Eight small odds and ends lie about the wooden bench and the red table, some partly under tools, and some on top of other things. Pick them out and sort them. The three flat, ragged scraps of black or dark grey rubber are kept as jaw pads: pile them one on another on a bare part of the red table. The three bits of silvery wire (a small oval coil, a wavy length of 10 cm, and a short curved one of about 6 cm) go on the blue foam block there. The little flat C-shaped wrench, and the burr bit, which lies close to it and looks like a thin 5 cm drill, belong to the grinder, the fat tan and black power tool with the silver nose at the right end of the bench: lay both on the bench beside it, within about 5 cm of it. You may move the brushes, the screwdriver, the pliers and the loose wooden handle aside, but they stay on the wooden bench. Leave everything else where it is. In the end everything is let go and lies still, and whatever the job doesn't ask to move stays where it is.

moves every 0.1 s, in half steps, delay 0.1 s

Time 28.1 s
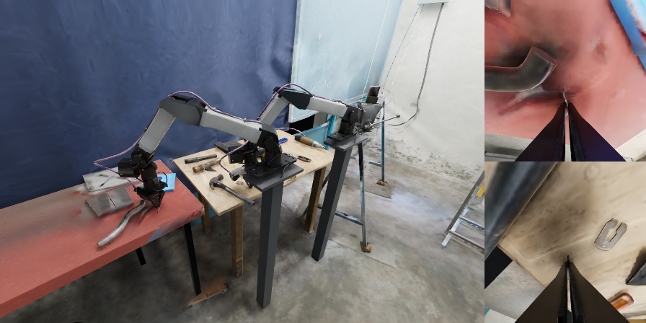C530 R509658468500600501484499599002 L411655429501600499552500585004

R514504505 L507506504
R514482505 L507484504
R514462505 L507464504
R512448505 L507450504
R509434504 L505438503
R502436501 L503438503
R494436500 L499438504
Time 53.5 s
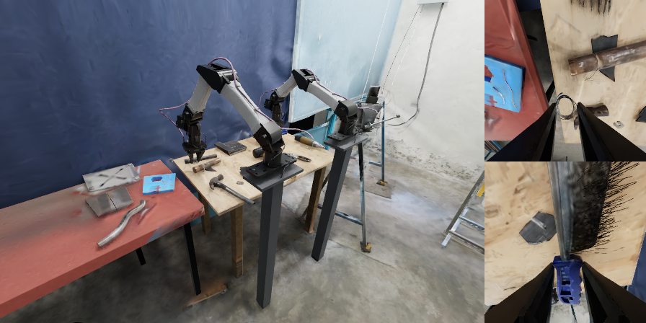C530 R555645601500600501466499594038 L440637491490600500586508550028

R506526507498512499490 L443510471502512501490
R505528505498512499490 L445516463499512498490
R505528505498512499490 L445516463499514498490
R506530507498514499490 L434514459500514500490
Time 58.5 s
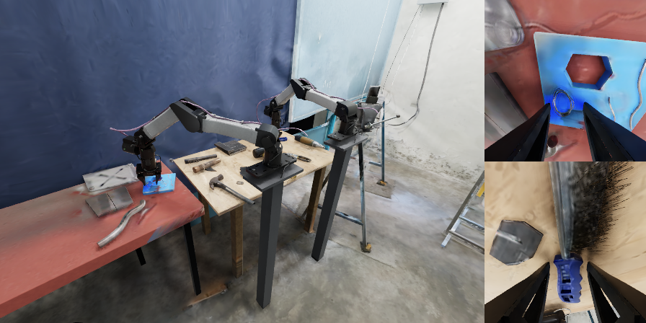C530 R555657604501600500483500599052 L394650462486599504594511532045

R499480498 L494438502
R499472498 L502412506501502502500
R499462502 L511394512
R495458505 L515406511
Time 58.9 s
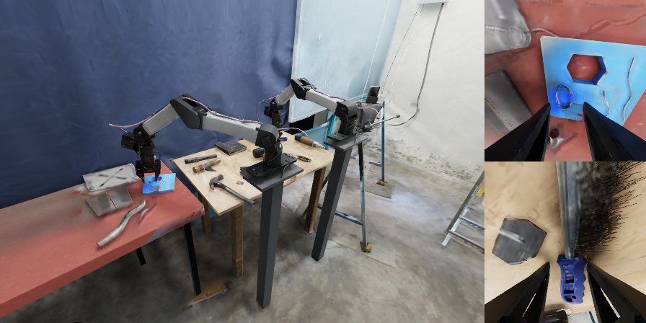C530 R556658602502600498483502599052 L394644461486599504594512532045

R492448510503502503500 L539432521499502498500
R492446510505504503500 L561460528499502498500
R492444510503506503500 L586480537497504495500
R492452510503504503500 L560480538
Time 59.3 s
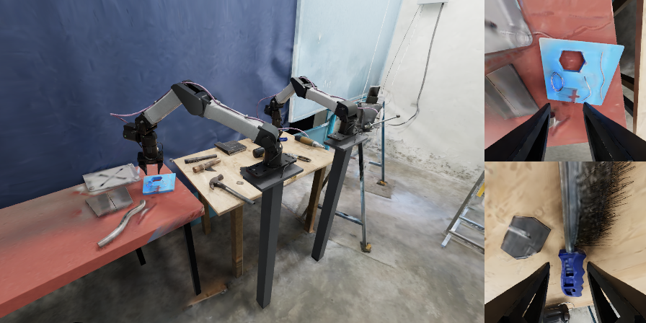C530 R556655602502600498484502599052 L399635461488599504594511532045

R492454510503510503500 L544474540502502508500
R492456508503514503500 L541472537503498510500
R492452508503520503500 L559474534500498508500
R492454508503516503500 L539476531500498508500
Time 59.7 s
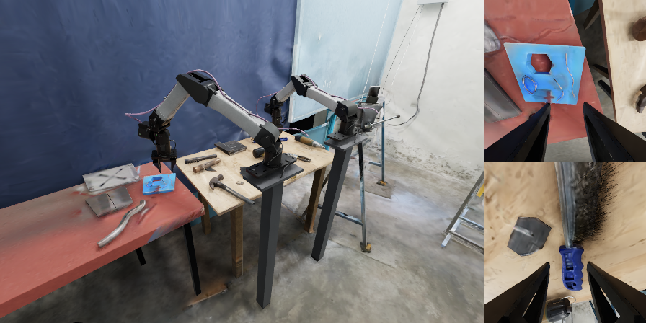C530 R556652602502600498488502599052 L414635467492600503596506528045

R491456504503518503500 L543478536500498508500
R490456501502520501500 L549480537500498506500
R489456499502522501500 L565482535
R488460501505518503500 L547480529
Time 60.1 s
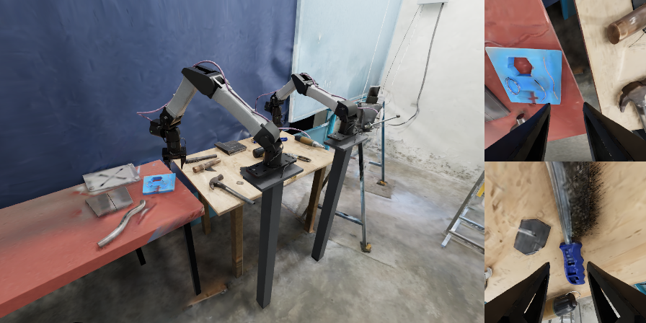C530 R556649602503600498498502600052 L425635471493600503596506526045

R489460499505518503500 L547482531500498506500
R487462497505518503500 L551482530500498506500
R481462499507520504500 L566484532
R478464504507516504500 L551484528
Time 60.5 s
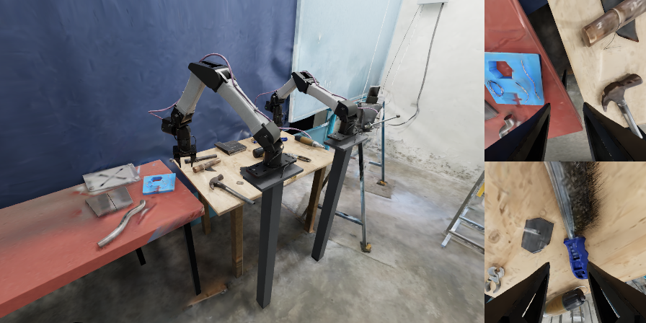C530 R557647600504600496507503600052 L436634475494600503597505525045

R475464500507516504500 L550484532499498504500
R473466501508518506500 L552486532
R474466494507520504500 L568486530
R475466498508516506500 L554486525499496502500
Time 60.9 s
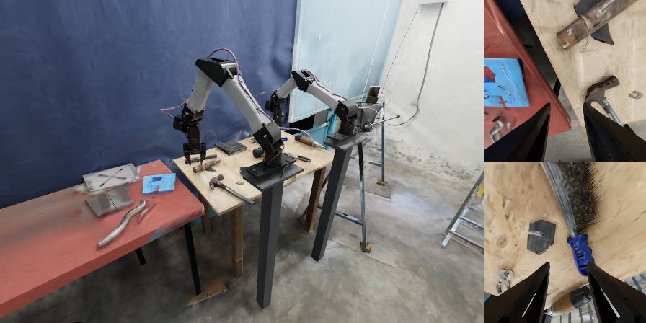C530 R557646598504600496517503599052 L446634480494600503597505523045

R473468501510516506500 L555486529
R473468499510516506500 L555488529499496504500
R472470497508520506500 L574488528499496502500
R473470501508516506500 L556488525
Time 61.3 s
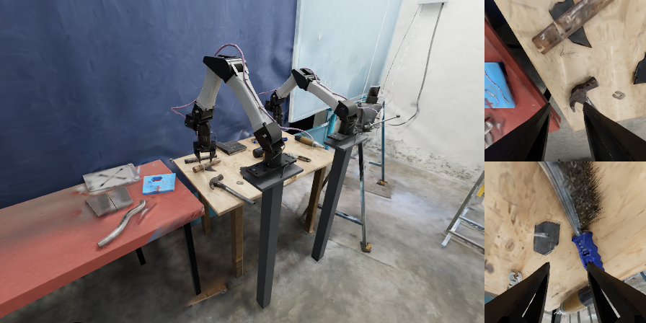C530 R556646595504600496525503597052 L457633484495600502598504522045

R473472501508516506500 L557488527499496502500
R473472499508518506500 L559490528
R472472495508520506500 L574490528499496502500
R473472499508516506500 L560490524
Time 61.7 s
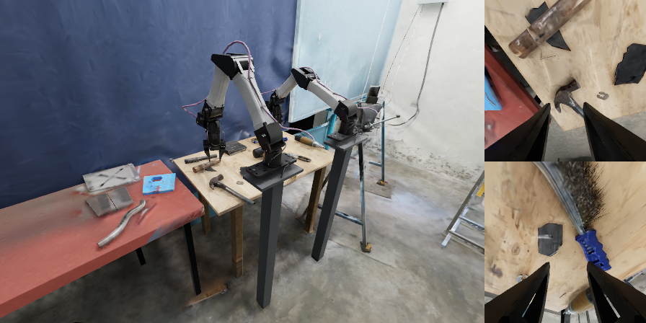C530 R556645593504600496534503594052 L468633488496600502598503520045

R471472499510516506500 L558492526499496502500
R471474499510516506500 L558492526499494502500
R472474495508520506500 L573494526498494501500
R473474499508516506500 L561494521
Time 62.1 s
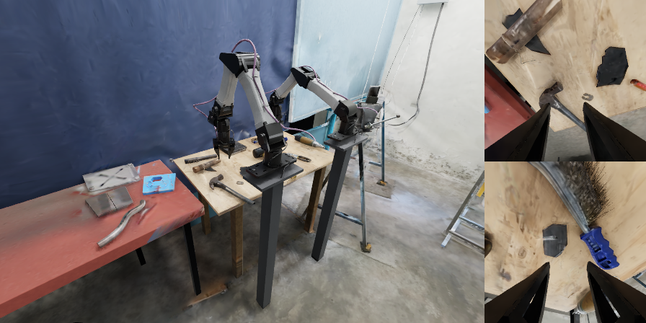C530 R555645591504600496541502591052 L477633492497600501598503519045

R473476501508516506500 L559498522
R473478501508518506500 L562504525500494500500
R472478497508520506500 L574508528
R473478499508516506500 L562508523
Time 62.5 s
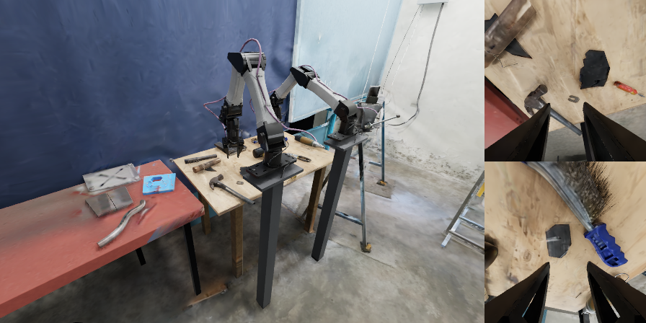C530 R554646589505600496550501587052 L490633497498600501598502517045

R472480497508518506500 L560524517498496499500
R473482499510518508500 L555538513496494499500
R473482499510520508500 L554548511495494497500
R472480503508514508500 L542542503493494498500
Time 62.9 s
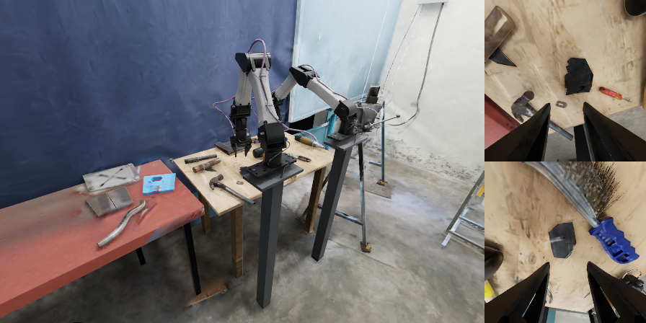C530 R554647586505600495558501582052 L499635502498600502599502516045

R471482508510516508500 L530540503496494499500
R471486510510516508500 L518538504
R475488507508516506500 L516542504498496501500
R475488507508514506500 L515540502
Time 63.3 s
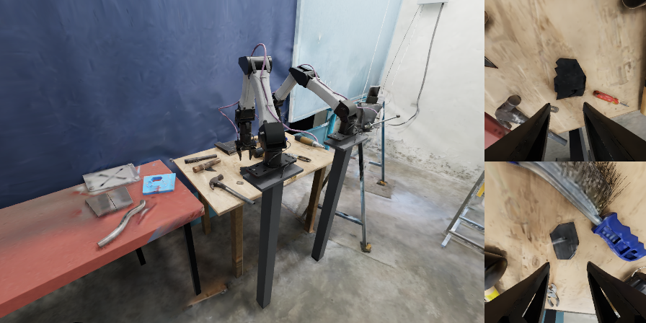C530 R553648585504600496564500577052 L504641502499600501599501517045

R477488506507510504500 L514528505
R479490506505510505500 L507524504
R483494505505510505500 L505524505
R483498505505510505500 L506528500
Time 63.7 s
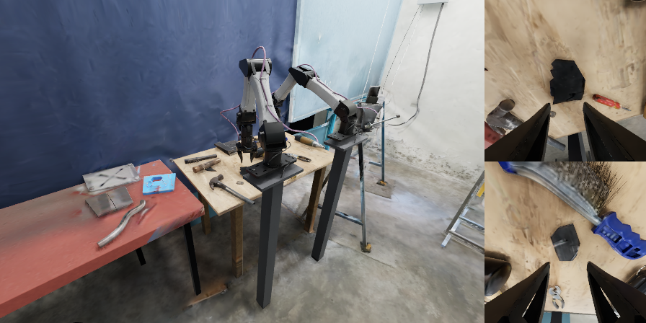C530 R552648585504600497569499572052 L505644503499600501599501516045

R483500505505510505500 L508532498494498500500
R484504502505510503500 L507532496
R485504500503508503500 L506526498
R487504499 L507518496
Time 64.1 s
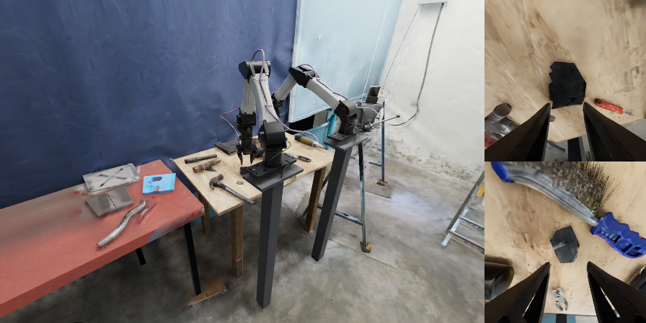C530 R551648586503600498573499568052 L505647503500600501599500517045

R487504499 L507514496
R489504499 L507512496
R489504499 L505512495
R489504499 L505512495
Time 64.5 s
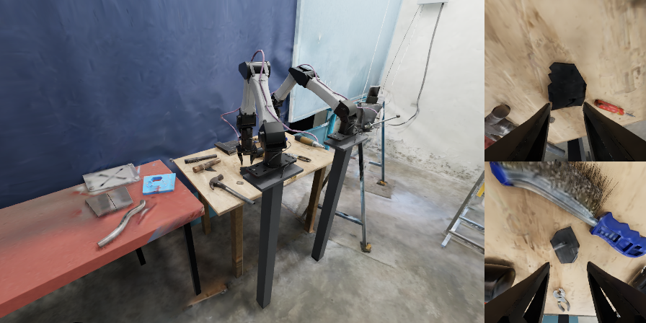C530 R551648586503600498574499567052 L505648503500600501599500517045

R489504497 L505510495
R493504498 L503506495
R498504499 L501502496
L499500496
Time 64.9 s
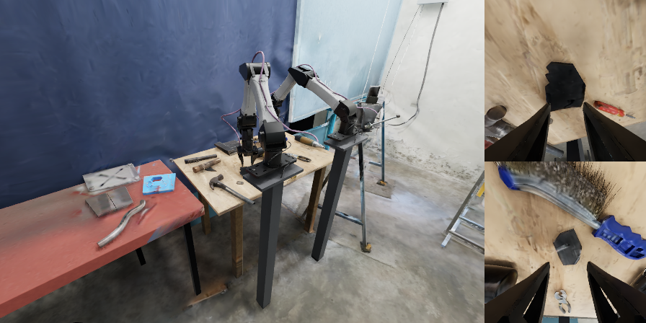C530 R550648586502600499574499567052 L506649503500600500599500517045

L499500496
R502502499 L499500496
R504502499
R504502499
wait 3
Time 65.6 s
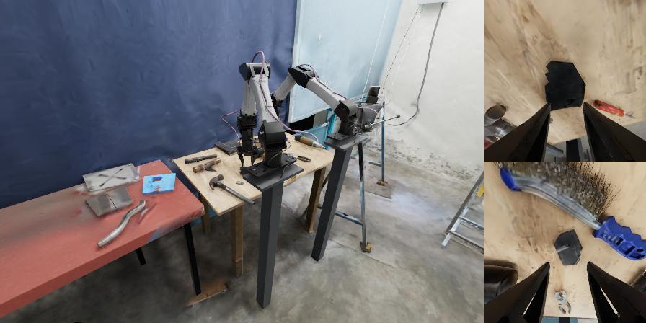C530 R549648586501600499574499567052 L506649503500600499598500518045

hold
R506516498499484498510 L498520501500502500540
R510526499499472498510 L498536499500502500540
R508526500500472500505 L498536501502502499525
R505526503502466499500 L497532503504502501505
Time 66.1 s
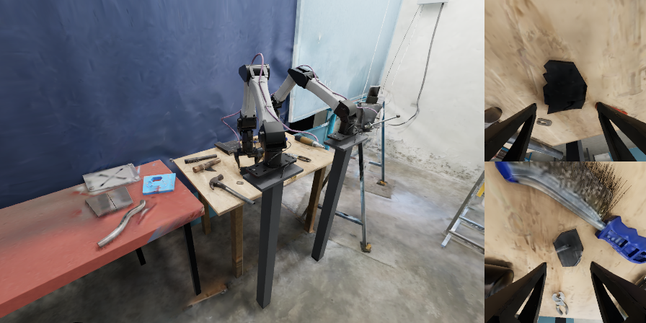C530 R550651585502600498570500572062 L507652502501600497598500518085

R500524506502464501500 L493524512506502500500
R500524506502464501500 L493524514507500502500
R498516507502472501500 L495518512506502500500
R495510512505482503500 L497512511
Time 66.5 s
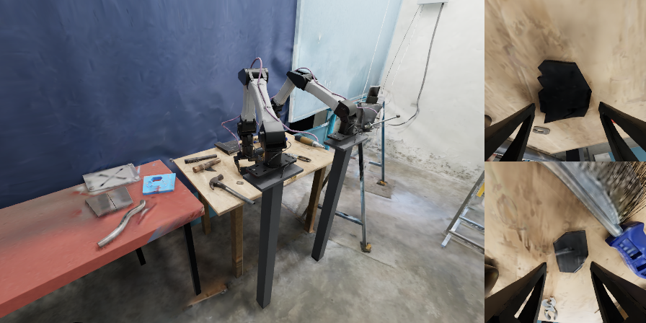C530 R551655584503600498560500580062 L507656501501600497598500518088

R493506514505488503500 L495510512
R493510514505492503500 L495512512
R495514512502494501500 L496514507
R495514512502494501500 L495514505
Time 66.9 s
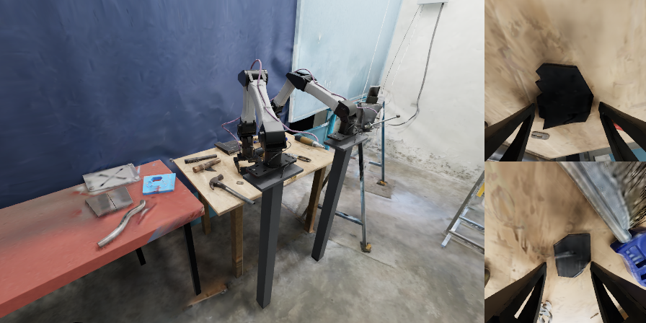C530 R551658584503600498554500584062 L507659502500600498598500518088

R493510512505494503500 L496508507
R495510512505494503500 L496506507
R495510512505496503500 L496506507
R495510512505496503500 L496506507
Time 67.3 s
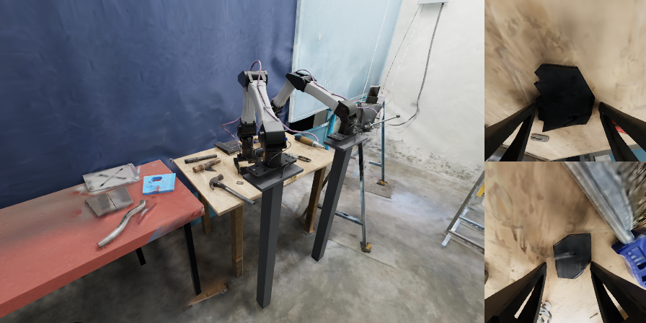C530 R551658584503600497553500584062 L507659502500600498598500518088

R495510512505496503500 L496506507
R495510512505496503500 L496506507
R494510510 L497506505
R494508510 L499504504
R494508510 L499504504
R497504505 L499504504
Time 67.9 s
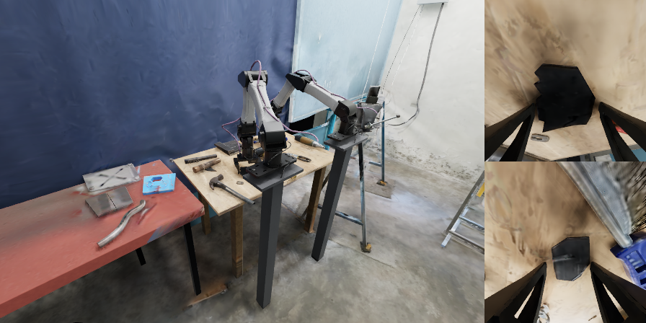C530 R551658585503600499552500585062 L507659502500600498599500517088

R499504502 L499504504
R501504502 L499504504
R500504500 L499504504
R500504500 L499504504
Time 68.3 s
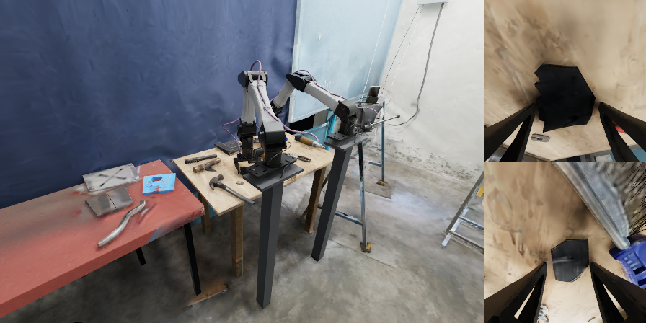C530 R550659585502600500551499586062 L507659502500600498599500517088

R500504500 L499504504
R500504500 L499504504
R500504500 L499504504
R500504500 L499504504
R502504499 L499504504
R500504500 L499504504
R500504500498502501460 L499504504502500501460
R500504500498502501460 L499504504502500501460
R503504497498502499460 L501500502502500499460
R505504497498502499460 L499500498500500500460
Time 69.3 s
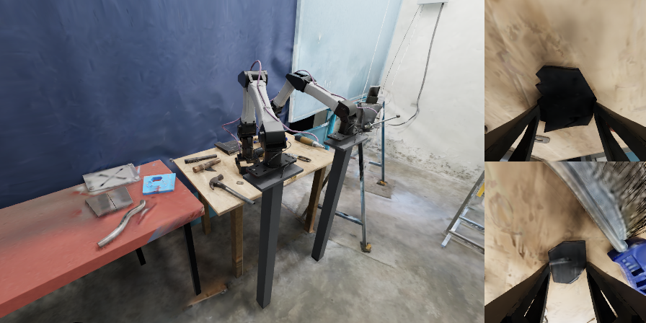C530 R550659586502600500551499586050 L506659503500600498599500516073

R505504495498502499460 L499502498500500500460
R505504495 L499502498500500500460
R505484497 L499480498
R505464495 L499460498
R505450495 L499446498
R505436495 L498434501
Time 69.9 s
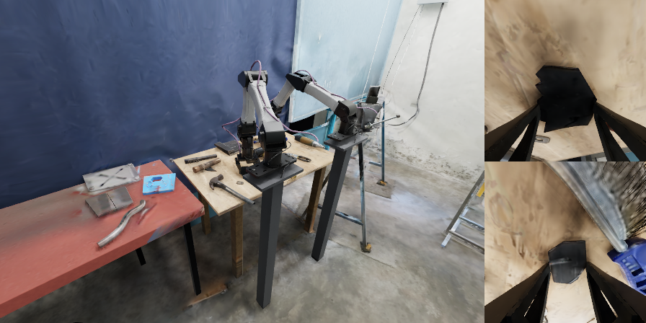C530 R550659586502600500551499586050 L506659502500600498599500516072

R503436497 L498438507
R502438499 L498452507
R497438505 L499466498
R497438505 L500472494
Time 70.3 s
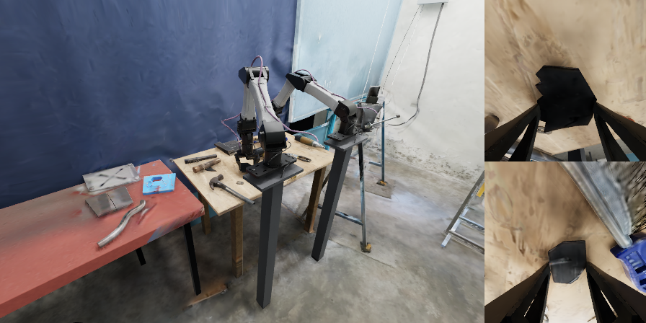C530 R551658584502600499551500586050 L506654503499600500599501516072

R497438505 L501472496
R497438505 L500476500
R494442508 L499482502
R494456510 L498492501
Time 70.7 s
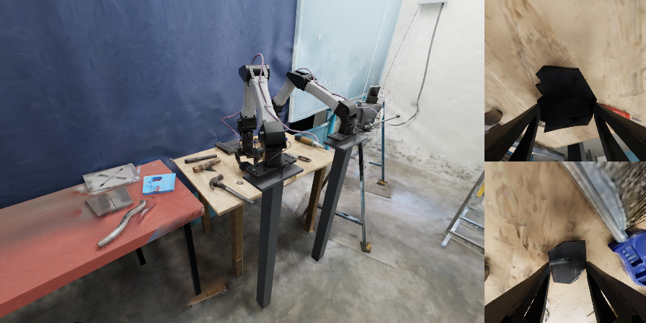C530 R551655584502600499551500586050 L506651503500600499599500516072

R497474505
R502492499
R501502498
hold
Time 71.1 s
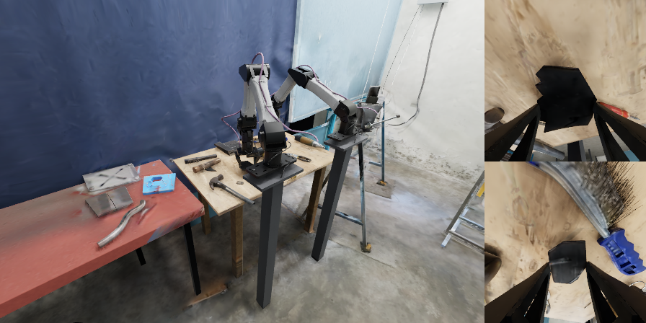C530 R550650585502600499551500586050 L506651503500600499599500516072

hold
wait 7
R490464486502502501490 L481468484500496500490
R482424472501504502490 L463436468500494500490
R472416449 L442436453500492500490
